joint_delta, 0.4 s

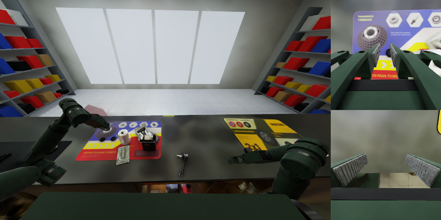R joints 126 -85 73 134 19 -147 -149, 376 -433 86, 32 2 -95, 1 -100 -1, 85. L joints -126 -67 121 -117 -25 115 -41, 591 446 128, 42 7 -91, 5 -100 -5, 24. Torso joints 345. Base. Camera 106 1 661, 81 0 -59, 1 -100 1

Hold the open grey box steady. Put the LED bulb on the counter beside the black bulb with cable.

L500500500500500500500502 B500520500
